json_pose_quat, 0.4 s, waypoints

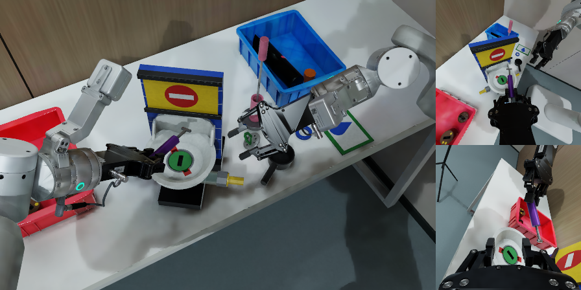R 497 22 234, 17 89 -41, 79 13 60, 34. L 537 166 237, 26 -70 -66, -85 -49 19, 16. Camera 151 252 830, 50 -26 -83, -46 -89 0
{"right": {"position": [0.497, 0.022, 0.234], "rotation": [0.174, -0.417, -0.730, -0.513], "gripper": 0.034}, "left": {"position": [0.537, 0.166, 0.237], "rotation": [0.277, 0.809, -0.420, 0.304], "gripper": 0.016}}

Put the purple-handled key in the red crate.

{"right": {"position": [0.525, -0.064, 0.172], "rotation": [-0.034, -0.320, -0.871, -0.372], "gripper": 0.047}, "left": {"position": [0.611, 0.239, 0.193], "rotation": [0.222, 0.883, -0.222, 0.350], "gripper": 0.000}}
